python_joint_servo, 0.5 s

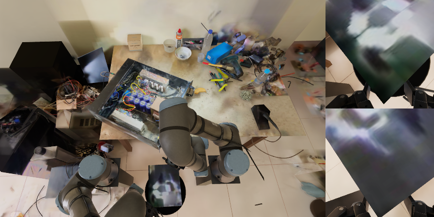R joints 0 -137 -156 28 109 -55, 47 -75 -135, -33 7 -94, 56 82 -13, 62. L joints -214 -135 -146 11 119 -84, -182 87 -139, 41 -27 -87, -65 -76 -7, 61. Camera -143 5 1075, 47 0 -88, -2 -100 -1
right.servo_j([-0.002, -2.391, -2.729, 0.484, 1.901, -0.953])
right.gripper.move(0.062)
left.servo_j([-3.741, -2.355, -2.554, 0.185, 2.083, -1.461])
left.gripper.move(0.061)

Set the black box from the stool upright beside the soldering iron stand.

right.servo_j([0.104, -2.407, -2.753, 0.569, 1.901, -0.845])
right.gripper.move(0.036)
left.servo_j([-3.808, -2.300, -2.506, 0.048, 2.092, -1.541])
left.gripper.move(0.036)
